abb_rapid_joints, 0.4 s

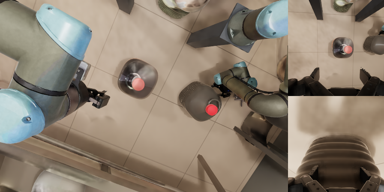R joints -44 19 88 -208 -122 68, -299 -607 155, -49 24 -84, -42 -91 -1, 88. L joints 267 -95 101 -96 -84 -3, -461 170 988, 0 -12 -99, 0 -99 12, 87. Camera -314 85 1531, -18 -14 -97, 43 -90 5
T_ROB_R: MoveAbsJ [-44.0,18.6,88.4,-208.4,-121.6,68.4], vmax, fine, tool0;
T_ROB_R: g_MoveTo 87.6;
T_ROB_L: MoveAbsJ [266.5,-95.1,100.5,-95.7,-83.8,-2.7], vmax, fine, tool0;
T_ROB_L: g_MoveTo 87.0;

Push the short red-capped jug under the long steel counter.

T_ROB_R: MoveAbsJ [-44.7,18.7,88.0,-209.2,-122.0,67.4], vmax, fine, tool0;
T_ROB_L: g_MoveTo 87.1;
